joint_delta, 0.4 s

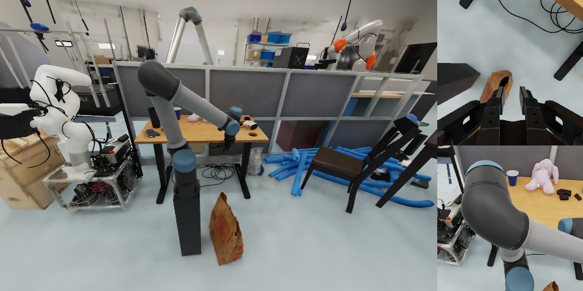R joints -254 -101 135 -119 -81 -111, 253 -262 707, 12 12 -99, 59 -80 -3, 22. Camera -626 -76 1245, 86 -13 -49, -12 -99 4

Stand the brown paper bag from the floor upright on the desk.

R353736588254485421499
